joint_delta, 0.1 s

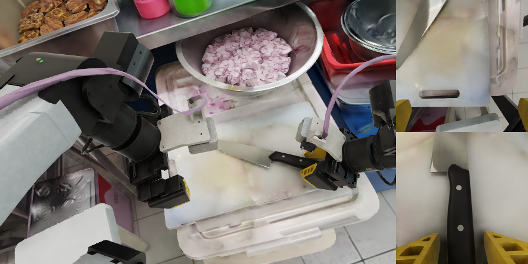R joints 20 115 67 -26 -41 -66, 333 7 26, -3 69 -73, 100 3 -1, 39. L joints 7 64 56 -73 17 61, 195 204 154, 19 -28 -94, -82 -57 0, 94. Camera 51 26 561, 43 35 -83, 41 -90 -17

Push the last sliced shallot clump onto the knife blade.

R497482510474491500519 L500500500500500500501
